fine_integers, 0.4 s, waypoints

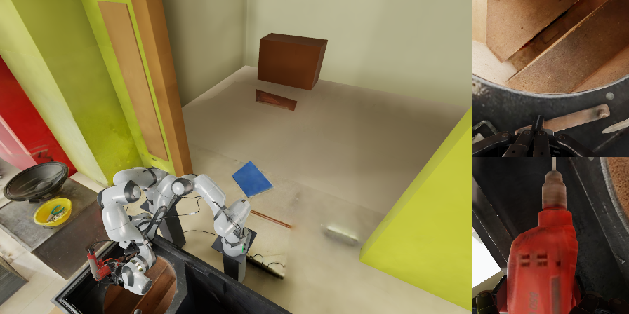R 506 -249 150, 8 -95 -29, 47 29 -83, 78. L 308 -242 18, 7 -2 -100, 76 -64 6, 1. Camera 617 687 1507, -66 -36 -66, -48 88 0
50618,-24887,15007,4910,22150,-16124,7757,30756,-24247,1780,28074,13039,840,58

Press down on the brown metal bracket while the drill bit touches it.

50558,-25072,14856,4893,22196,-16120,3742,30743,-24830,1562,27886,13030,603,0
